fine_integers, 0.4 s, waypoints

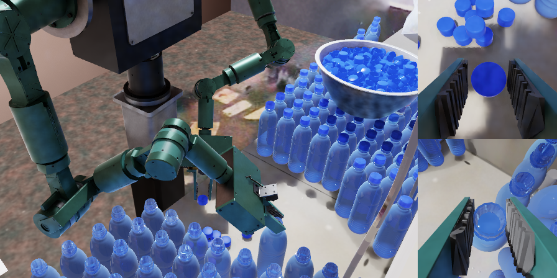R 501 -183 238, 55 36 -75, 55 -84 1, 24. L 243 -90 78, 35 -54 -77, -84 -54 1, 31. Base. Camera 697 -692 873, -46 64 -62, 81 58 0
50094,-18253,23834,-26526,-7976,-10023,2426,24343,-9015,7842,23520,-12764,8530,3111,0,0,0

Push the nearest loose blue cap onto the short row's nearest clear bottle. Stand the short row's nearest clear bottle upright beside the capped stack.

50094,-18253,23834,-26526,-7976,-10023,2145,24635,-5830,13790,23807,-11661,8541,2804,-8,21,0
